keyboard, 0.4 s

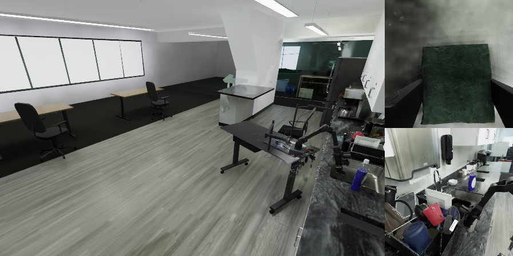R 1536 1162 1642, 26 94 -22, -61 -1 -79, 65. Camera 1180, 0 38 92, 100 0 0

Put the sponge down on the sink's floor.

> r1 z21
